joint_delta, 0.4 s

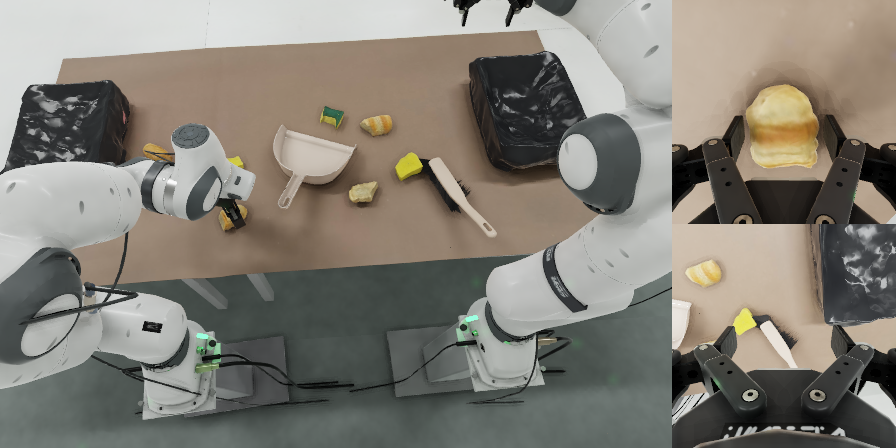R joints -1 1 7 -87 -2 85 17, 544 -350 372, -5 -5 -100, -16 -99 6, 88. L joints -17 -19 -15 -165 -9 147 43, 311 255 16, 0 0 -100, -89 -45 1, 68. Camera -167 13 974, 41 -2 -91, -7 -100 0

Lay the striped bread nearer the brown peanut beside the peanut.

L505493500504497486504440
